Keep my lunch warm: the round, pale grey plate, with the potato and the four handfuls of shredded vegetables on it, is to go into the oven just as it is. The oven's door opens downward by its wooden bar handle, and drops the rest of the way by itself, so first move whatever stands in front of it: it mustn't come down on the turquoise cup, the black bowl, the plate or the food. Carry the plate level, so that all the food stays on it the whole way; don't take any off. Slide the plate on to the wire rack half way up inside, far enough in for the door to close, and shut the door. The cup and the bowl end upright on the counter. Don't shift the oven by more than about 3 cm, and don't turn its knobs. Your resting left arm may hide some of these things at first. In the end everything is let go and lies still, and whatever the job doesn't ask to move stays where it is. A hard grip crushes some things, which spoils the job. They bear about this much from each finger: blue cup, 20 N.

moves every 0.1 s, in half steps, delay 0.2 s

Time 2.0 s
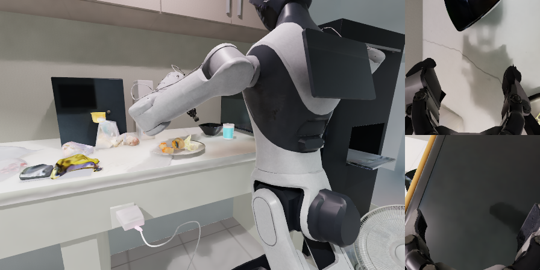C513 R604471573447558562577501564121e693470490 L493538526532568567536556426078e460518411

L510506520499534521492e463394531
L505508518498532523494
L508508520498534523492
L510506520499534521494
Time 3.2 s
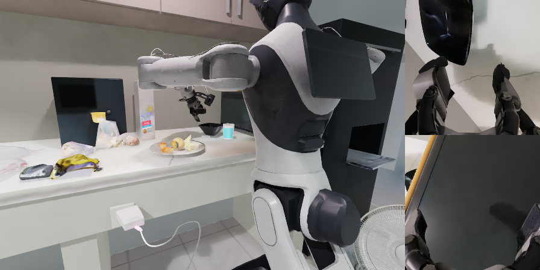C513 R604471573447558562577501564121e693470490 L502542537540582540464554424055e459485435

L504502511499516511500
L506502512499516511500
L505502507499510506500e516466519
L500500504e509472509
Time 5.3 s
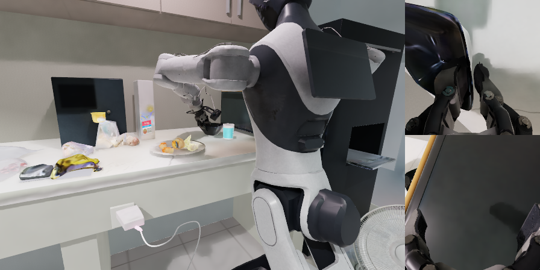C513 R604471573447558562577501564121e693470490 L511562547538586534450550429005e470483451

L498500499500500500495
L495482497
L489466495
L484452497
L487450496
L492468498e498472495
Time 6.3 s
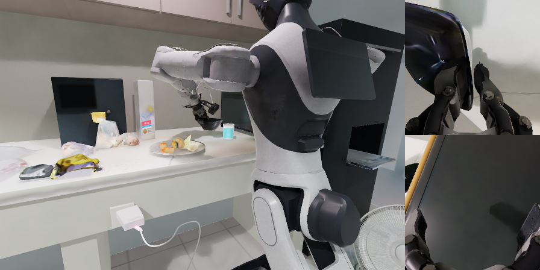C513 R604471573447558562577501564121e693470490 L508553545538586534450550429005e468478449

hold
L470498497500488500495
L441498494500478500495
L430500493500476500495
L433500492501476498495
L431500491501474498495
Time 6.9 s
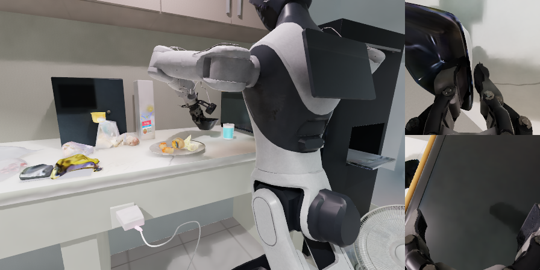C513 R604471573447558562577501564121e693470490 L499553545533586538458550424005e466478445

L434500490498474499495e485490475
L435500491498476499495e488486479
L427498491500474500495
L428500492502474501495
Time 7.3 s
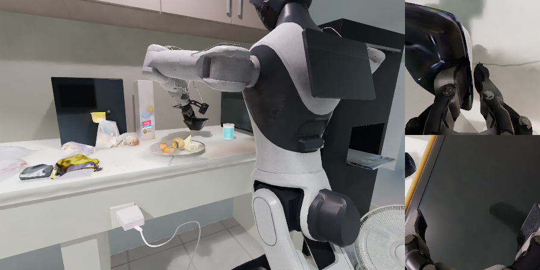C513 R604471573447558562577501564121e693470490 L487553543527586543473550418005e462478440

L431502491500476500495
L442504492500478500495
L444504493500480500495
L465502494501486498495e498486495
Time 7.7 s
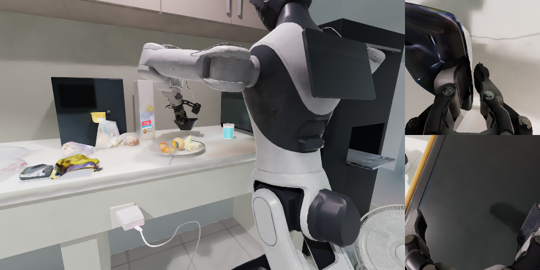C513 R604471573447558562577501564121e693470490 L473553542518586548487550414005e460477436

L479512497500492500495e504488502
L483522498
L490526497500498500495
L490524497
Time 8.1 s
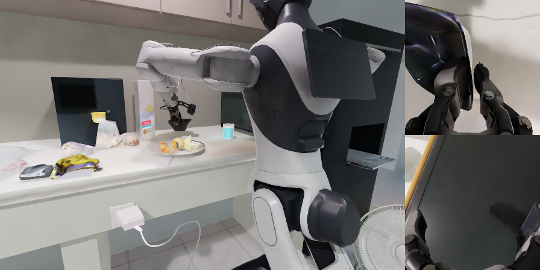C513 R604471573447558562577501564121e693470490 L467555541515586549493550414005e459477435

L493518497498496499495
L494512499
L500512500
L500514500e504492506
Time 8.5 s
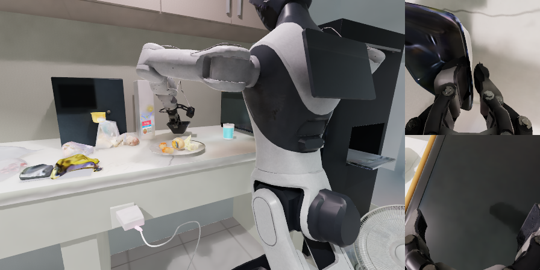C513 R604471573447558562577501564121e693470490 L466559541514586549495550413005e460478436

L501516498e505492507
L498512499
L500504500500500500531
L502502501500500500531
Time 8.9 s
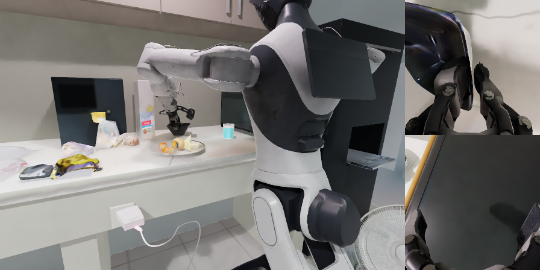C513 R604471573447558562577501564121e693470490 L466562541514586549495550413005e460478437

L500502500500500500525
L501502498500500500507
hold
hold
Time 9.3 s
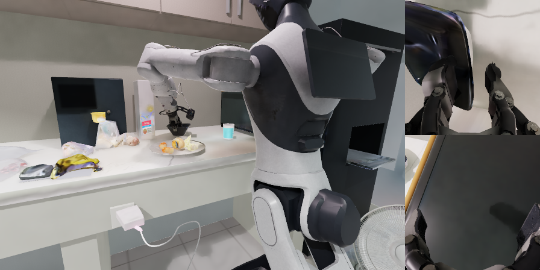C513 R604471573447558562577501564121e693470490 L466562541514586549495550413035e460477436

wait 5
L494462480
L488424456
L498410457500498496508
L519422465498498490508
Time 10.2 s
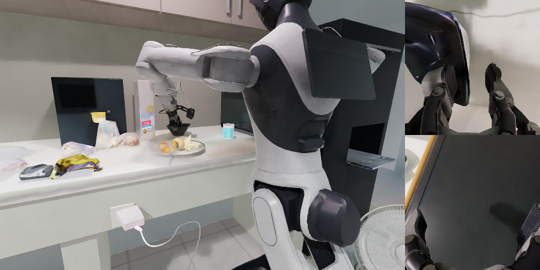C513 R604471573447558562577501564121e693470490 L465555536514587548495549413035e459475433

L550450480494496486515
L564470491491492482511
L566484496491496482507e512474517
L565486498491496482511e515470520
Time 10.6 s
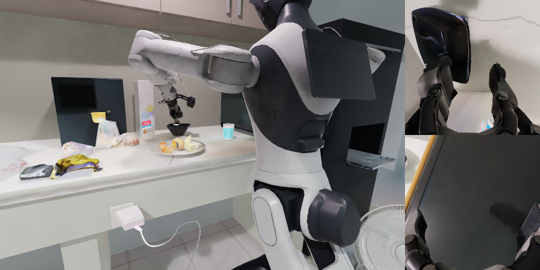C513 R604471573447558562577501564121e693470490 L473545531521587545505545411051e457470427

L565486498488494483510
L566490496488494483507
L568490497488494483511
L572488497489494481511
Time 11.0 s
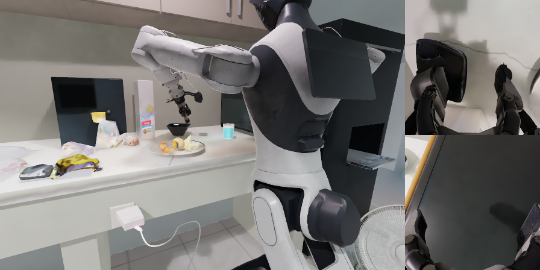C513 R604471573447558562577501564121e693470490 L486543530531586539515537408061e460466430

L570488498491494482507
L568488497489494481511e519478520
L571488496487494481510e520476523
L563490497490494484507
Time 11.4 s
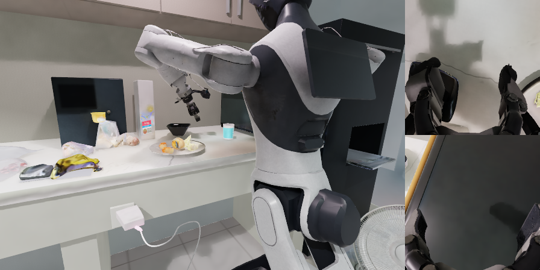C513 R604471573447558562577501564121e693470490 L500540529542584534525526407074e462464433

L565490498490494484511
L568490497489494481510
L563490497490496484507
L538496496494498490500
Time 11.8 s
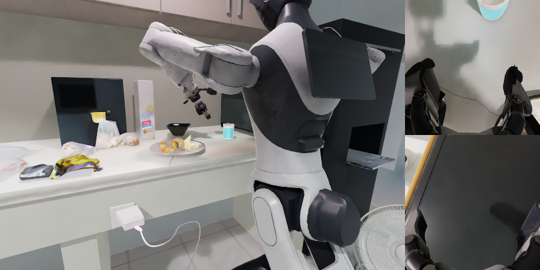C513 R604471573447558562577501564121e693470490 L514538529552580530533514407088e465461437

L532496498495498493511
L531496499495496491510
L534496499495498491507
L528496498496498494500
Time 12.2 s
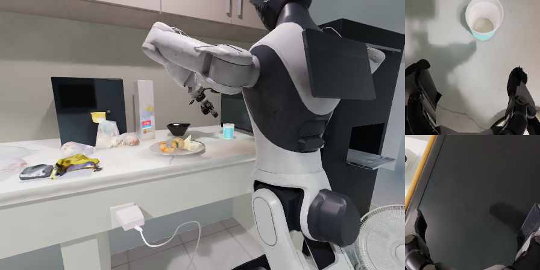C513 R604471573447558562577501564121e693470490 L522537528557577528536508407098e466461439

L523498498495498496500
L519498498
L515498501499500497500
L515498501498500495500
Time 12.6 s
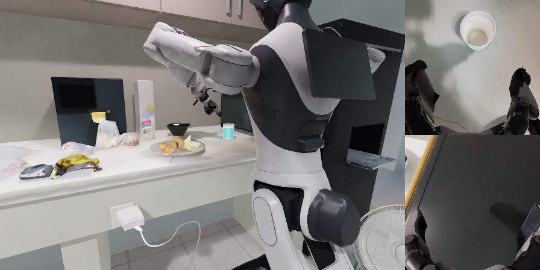C513 R604471573447558562577501564121e693470490 L526536528559576527538503408099e467461440

L516496499
L515498501497498496500
L512498499
L507498499
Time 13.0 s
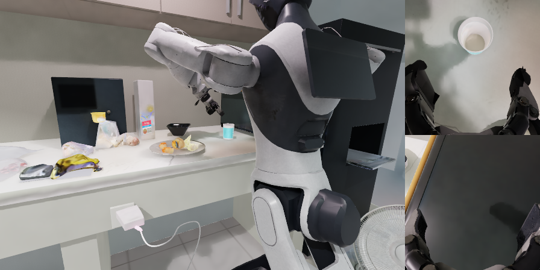C513 R604471573447558562577501564121e693470490 L529536528561574527539501408099e468460441

hold
Le496508500
Le496508500
hold
